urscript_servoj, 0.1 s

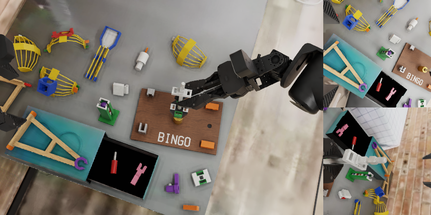R joints -100 -45 122 -87 -72 -11 55, 466 -14 183, -18 85 -50, 98 20 0, 11. L joints -113 77 -94 -107 17 49 -92, 435 363 272, 7 -25 -97, -96 -27 0, 108. Camera 154 42 1013, 33 0 -94, -1 -100 0
servoj([-1.7440, -0.7928, 2.1301, -1.5186, -1.2642, -0.1955, 0.9542]) # right
rq_move(229) # right
servoj([-1.9726, 1.3459, -1.6467, -1.8673, 0.3021, 0.8497, -1.6013]) # left
rq_move(0) # left

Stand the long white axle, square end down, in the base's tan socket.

servoj([-1.7302, -0.7880, 2.1323, -1.5049, -1.2592, -0.2109, 0.9546]) # right
rq_move(255) # right
